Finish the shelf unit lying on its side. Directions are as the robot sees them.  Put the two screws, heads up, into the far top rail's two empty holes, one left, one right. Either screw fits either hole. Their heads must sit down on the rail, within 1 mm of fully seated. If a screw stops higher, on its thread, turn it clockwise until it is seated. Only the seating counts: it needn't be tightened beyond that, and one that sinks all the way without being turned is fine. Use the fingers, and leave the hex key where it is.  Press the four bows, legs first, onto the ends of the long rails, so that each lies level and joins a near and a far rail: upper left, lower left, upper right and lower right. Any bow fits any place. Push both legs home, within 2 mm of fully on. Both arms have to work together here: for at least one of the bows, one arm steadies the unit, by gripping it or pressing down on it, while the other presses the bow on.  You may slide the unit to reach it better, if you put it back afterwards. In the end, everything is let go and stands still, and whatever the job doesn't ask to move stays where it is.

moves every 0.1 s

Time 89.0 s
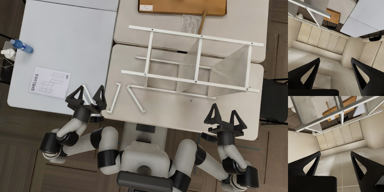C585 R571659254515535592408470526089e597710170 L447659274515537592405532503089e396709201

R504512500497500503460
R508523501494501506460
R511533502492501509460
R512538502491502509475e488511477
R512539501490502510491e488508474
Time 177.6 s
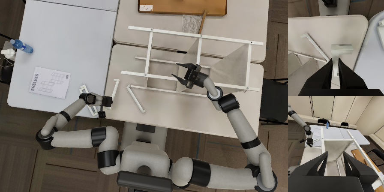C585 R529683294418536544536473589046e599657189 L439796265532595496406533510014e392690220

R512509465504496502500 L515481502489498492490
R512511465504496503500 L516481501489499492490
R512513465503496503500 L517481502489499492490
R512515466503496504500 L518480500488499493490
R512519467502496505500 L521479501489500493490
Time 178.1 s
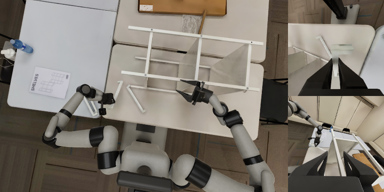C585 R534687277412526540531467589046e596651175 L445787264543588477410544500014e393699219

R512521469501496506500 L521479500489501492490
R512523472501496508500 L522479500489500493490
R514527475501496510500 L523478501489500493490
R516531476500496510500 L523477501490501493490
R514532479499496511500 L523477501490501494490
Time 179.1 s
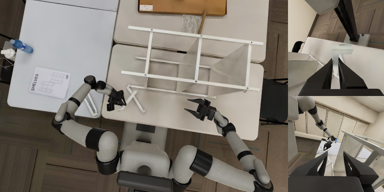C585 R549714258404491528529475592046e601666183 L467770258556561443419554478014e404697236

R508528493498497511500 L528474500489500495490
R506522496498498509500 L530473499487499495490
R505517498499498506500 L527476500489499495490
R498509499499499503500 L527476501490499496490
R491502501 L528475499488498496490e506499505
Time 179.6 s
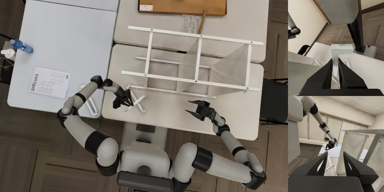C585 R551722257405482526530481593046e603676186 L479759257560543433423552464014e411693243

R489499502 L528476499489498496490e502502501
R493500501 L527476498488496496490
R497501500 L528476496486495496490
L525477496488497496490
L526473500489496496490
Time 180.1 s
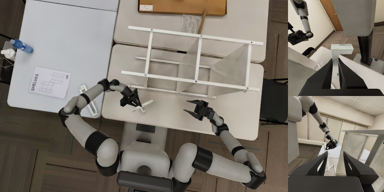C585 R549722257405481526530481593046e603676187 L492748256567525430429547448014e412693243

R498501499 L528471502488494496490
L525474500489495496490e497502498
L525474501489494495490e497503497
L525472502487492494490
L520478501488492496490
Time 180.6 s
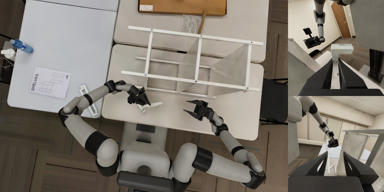C585 R549722257405481526530481594046e603677187 L505735256575507434438541433014e412692243

L520476502489492496490
L522472505488491495490
L519474505490492496490
L519474505490492496490
L521472506489490495490
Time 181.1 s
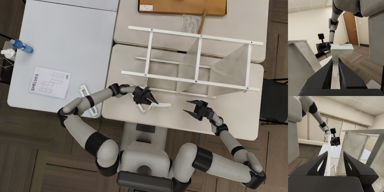C585 R549722257405481526530481594046e603677187 L515723258583490446451531419014e412691243

L518475505491492495490e497503497
L514479505492493496490e497504497
L511482507492492496490
L510484504492493496490
L509486504494494497490
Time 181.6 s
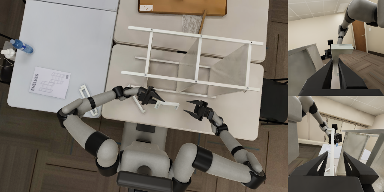C585 R549722257405481526530481594046e603677187 L522714260588480456462526411014e411691243

L507489504495495497490
L506491503496497498490
L505491502496497498490
L505492502496497498490
L505492502496498498490
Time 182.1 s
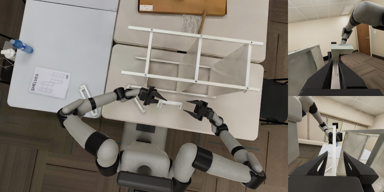C585 R549722257405481526530481594046e603677187 L525711261590475463468521408014e411691243

L505493503496498498490
L505492501497498498490
L504493501497498498490
L502496500
L502497500
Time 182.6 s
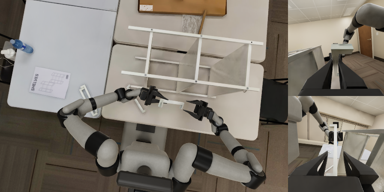C585 R549722257405481526530481594046e603677187 L526709261590472466471519406014e412692243

L501497500
L501497500
L501498500
L501498500
L501498500
L501498500
L501498500
L501498500
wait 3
R488500503
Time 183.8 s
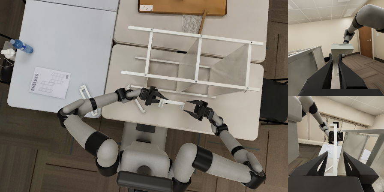C585 R548722257405482527530481594046e603677187 L526708261590471467471518406014e412692243

R477500505500499501500
R474498505
R485499504
R490498503
R489498503
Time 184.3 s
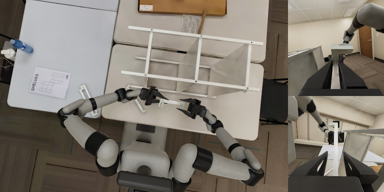C585 R540722259405481526529482594046e603679188 L526708261590471467471518406014e412692243

R488497503
R490497503
R494498502
R495499501
R495499501
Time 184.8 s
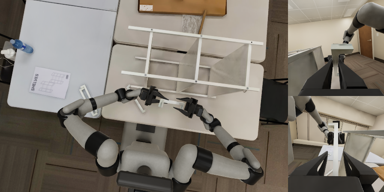C585 R536721260405480526529482594046e603679189 L526708261590471467471518406014e412692243

R494499501
R495498501
R496499501
R496499501
R498500501499500500460
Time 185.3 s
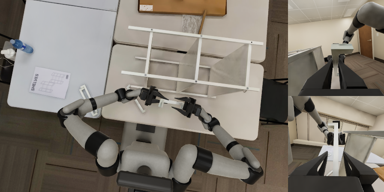C585 R534720261405480525529482594046e603680190 L526708261590471467471518406014e412692243

R499500500499500500460
R500500500500500500469
R500500500500500500487
R500500500500500500487
R500500500500500500487
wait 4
L500500500501500501527
L500500500501500501527
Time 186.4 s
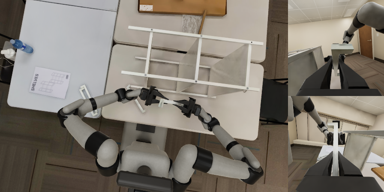C585 R533720261405481526529482594014e603680190 L526708261590471467471518406017e412692243

L500500500500500500522
hold
hold
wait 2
L493502503
L487504505
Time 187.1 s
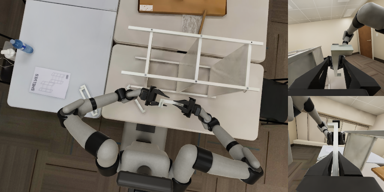C585 R533720261405481526529482594014e603680190 L526708261590471466471518406039e412691243

L476508510
L467512514
L476510511
R498497497496504505490 L490505505
R496495495491509509490 L498500501
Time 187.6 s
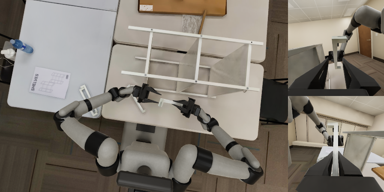C585 R532719260407477529533487594014e603678189 L517712265590472467471517406039e408690240

R501488495488511510490 L498498501
R510483498487512508490 L498498501
R519477503489510503490 L505493497503497504505
R524474505491507499490 L511488493505495508505
R527471506492506498490 L513485490507494511500
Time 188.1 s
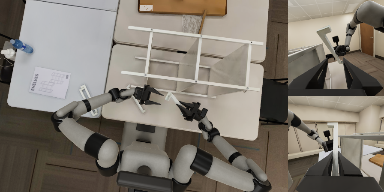C585 R538709261416476548548509587014e600665181 L520709263593479470474519405043e408685239

R526473506493506497490 L512486494506494511500
R527475506494505495490 L513486495505494512500e494476491
R528475507495504495490 L514485496505494512500e495477491
R518483504498502496490 L507490498503496507500
R518483505498502496490 L508491502502497508500
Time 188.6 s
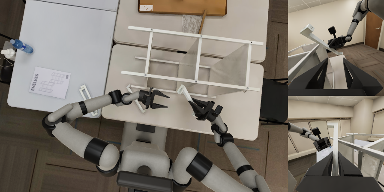C585 R549699264418487556555514583014e593650171 L527702260597497477478521405043e406674236

R523480507497503496490 L514489504501496511500
R529473509498504494490 L518480503502495512500
R518484505499502495490 L511485502502497507500
R519486505498502495490 L511487505500498507500
R525482508497503495490 L514488510497497510500
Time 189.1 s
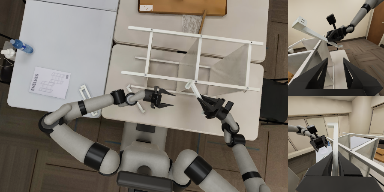C585 R559691267420496560558515580014e589644166 L533697263598514483481516403043e408666236

R532475510498504493490e491494486 L518481512499497512500
R521485505499503495490e495498489 L512485507501499507500e511481504
R519484506500503496490 L511491511499499507500e513484506
R522483509498503496490 L512493519496498511500
R532479511497504494490 L516488522496499512500
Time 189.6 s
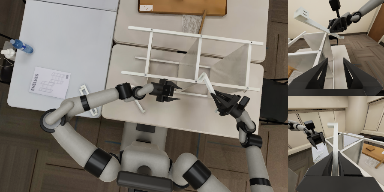C585 R571683272424506565565513575014e586642162 L539691271594530486483509402043e415658240

R520484506499502496490 L511488510499501506500
R519488506499503496490 L508497514498500507500
R526486509498504495490 L507502524496498511500
R535480512498506493490 L509499532496497512500
R521487506499504496490 L507495515498500507500
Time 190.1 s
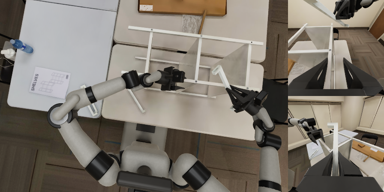C585 R584676276429516569571509570014e586640162 L543690282589544487485502401043e423655245

R519490506499503496490 L504501509499500504500e508503508
R527488510498505495490 L501506511499498505500e506505507
R536485513498507493490 L501508517499497506500
R521493507499504496490 L499506512500498504500
R521496508498504497490 L500501504
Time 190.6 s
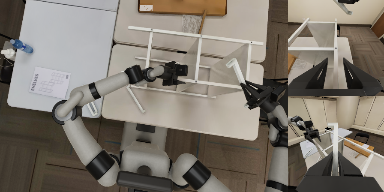C585 R595670280436522574576504565014e587640164 L544692287586550489488499401043e427655248

R528496511496506495490
R537492514497509493490
R523495508499505496490
R522500508498505497490
R529502511496508496490e505499513
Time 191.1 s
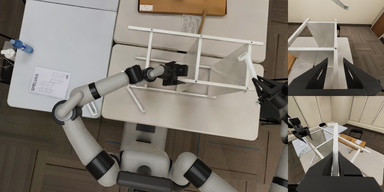C585 R608668285446531578583501556014e590641168 L544692287586550489487499401043e427655248

R537498514496510495490e506501515
R538505512495511495490
R541509512494513496490
R533508513495511496490
R531513512495511497490
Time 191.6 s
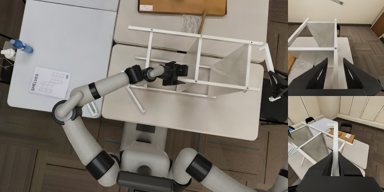C585 R626669292466542584592497539014e594644175 L544692287586550489487500401043e427655248

R533517511494513497490
R528516510495511498490
R525518510495511499490
R528522510494513499490
R522520508495511500490
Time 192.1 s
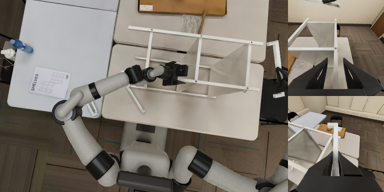C585 R639678297485551585598497519014e598650181 L544692287586550489487500401043e427655248

R520524507494511501490
R522526508493512501490
R518523507495510501490
R514527506495510502490
R514526505494510502490
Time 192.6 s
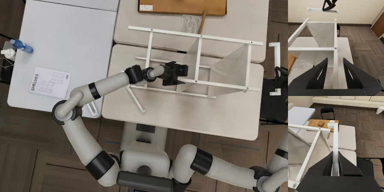C585 R648690300500560580600499501014e603661188 L544692287586550489487500401043e427655248

R513522505495509501490
R508516504497506501490
R506513504498505502490e504521510
R508509503498505501490e503519510
R507511502498505501490
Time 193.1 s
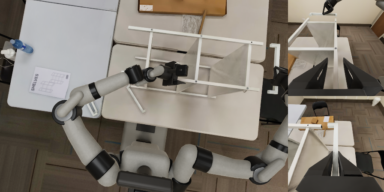C585 R652698302508565575600500490014e605671193 L544692287586550489487500401043e427655248

R504512501498504501490
R500503502
R497498501
R495497500
R493499500
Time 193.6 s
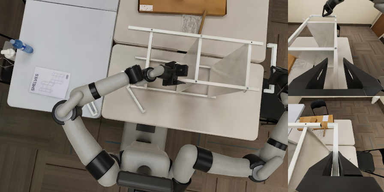C585 R650700304509566575599500488014e605672195 L544692287586550489487500401043e427655248

R497500499
R498500499
hold
R502498499
R502499499
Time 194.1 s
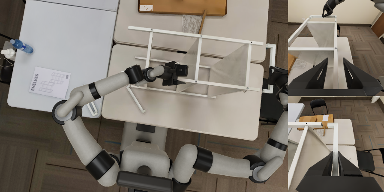C585 R649700303509566574599500488014e605672194 L544692287586550489487500401043e427655248

R502499499
R502499499
R502499499
R502498499
R502498499
R502498499
R501498499
R501498499
R501498500
R502498500
R502498500
R500498500 L509508499500500504500
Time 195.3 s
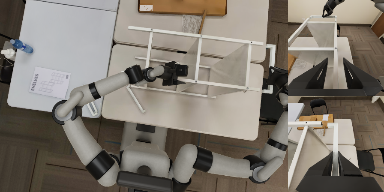C585 R649701303509566574599500488014e605672194 L544692287585551488487499401043e427655248

R498498501 L515514498501500508500
R498498501 L518512496502501508500
R498498501 L514510497502501507500
R499498500 L509511500502500506500
R499499500 L507510501501499505500
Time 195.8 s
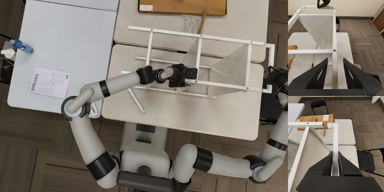C585 R648701304509566574599500488014e605672194 L551698285578561488486499401043e435654252

L506508500501499504500
R500498500 L505506501501499503500
R500498500 L504505500
R500498500 L503505502501500502500
R501498499 L503506502501500503500
